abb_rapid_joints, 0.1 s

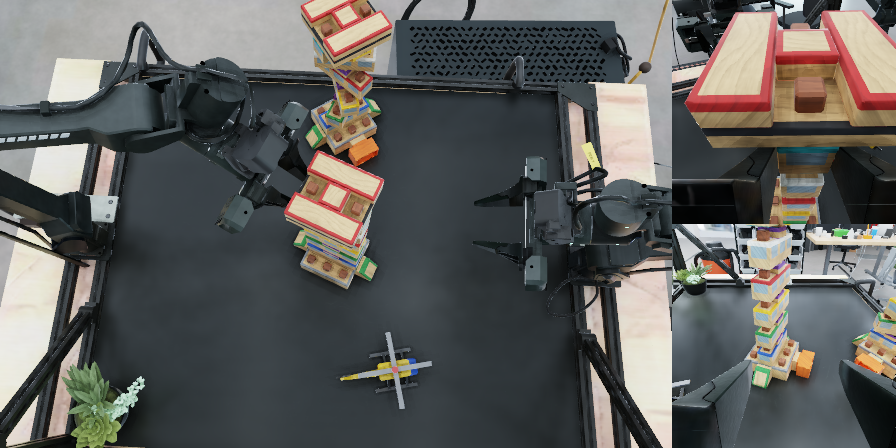R joints 2 22 24 -21 5 1, 7 -215 214, 5 95 -32, 100 -5 1, 57. L joints 14 81 71 -22 32 19, 11 39 285, -35 -82 -45, -92 39 1, 31. Camera -223 -13 959, 28 2 -96, 5 -100 0
T_ROB_R: MoveAbsJ [2.4,21.7,24.3,-21.4,5.0,0.8], vmax, fine, tool0;
T_ROB_R: g_MoveTo 57.1;
T_ROB_L: MoveAbsJ [14.4,80.9,70.5,-22.1,32.0,18.9], vmax, fine, tool0;
T_ROB_L: g_MoveTo 31.1;

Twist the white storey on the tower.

T_ROB_R: MoveAbsJ [6.8,33.5,27.9,-11.3,13.8,2.6], vmax, fine, tool0;
T_ROB_R: g_MoveTo 57.5;
T_ROB_L: g_MoveTo 0.0;
